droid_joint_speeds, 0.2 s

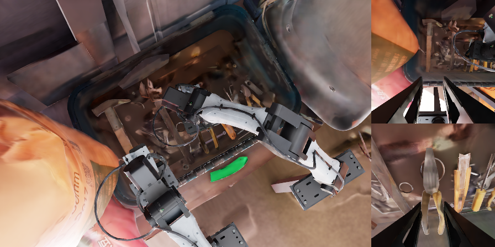R joints 33 128 91 -56 0 44, 333 20 770, -5 -3 -100, -18 -98 4, 43. L joints 6 68 61 -60 2 5, 268 222 961, 40 0 -91, 0 -100 0, 40. Camera 164 174 2222, 13 -8 -99, -52 -85 0

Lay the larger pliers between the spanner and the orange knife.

[0.02, 0.16, -0.19, 0.36, 0.00, -0.01, 1.00, 0.00, 0.00, 0.00, 0.00, 0.00, 0.00, 0.58]
